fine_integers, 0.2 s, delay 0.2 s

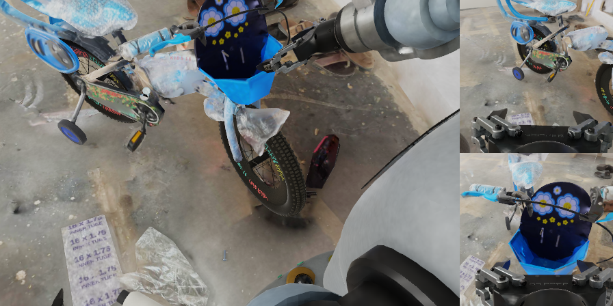R 447 -94 683, 69 21 -69, 28 -96 -1, 104. L 302 457 568, 76 -29 -58, -37 -93 -3, 104. Camera 31 255 1166, 47 -28 -84, -52 -86 0
44701,-9420,68305,-27586,-3938,-11694,10360,30152,45699,56818,26132,-5237,13540,10360

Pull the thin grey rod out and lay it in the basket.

46968,-8109,67411,-28252,-2529,-11847,6233,30152,45699,56818,26132,-5237,13540,10360
